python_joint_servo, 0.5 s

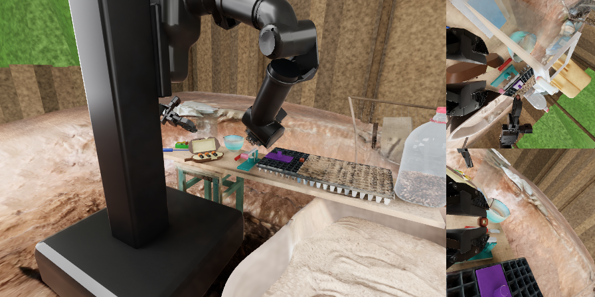R joints 43 -56 27 -105 -77 -32 17, 251 -247 151, 82 46 -35, 12 -73 -67, 19. L joints 7 40 -20 -90 39 20 -60, 286 110 140, 13 -95 -29, -71 -29 64, 31. Camera -701 -649 447, 82 48 -32, 51 -86 0
right.servo_j([0.753, -0.980, 0.478, -1.840, -1.344, -0.560, 0.289])
right.gripper.move(0.019)
left.servo_j([0.121, 0.696, -0.358, -1.566, 0.687, 0.344, -1.041])
left.gripper.move(0.031)

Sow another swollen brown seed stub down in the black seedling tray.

right.servo_j([0.856, -1.163, 0.388, -1.894, -1.338, -0.547, 0.066])
right.gripper.move(0.000)
left.servo_j([0.134, 0.784, -0.359, -1.639, 0.550, 0.294, -0.951])
left.gripper.move(0.032)
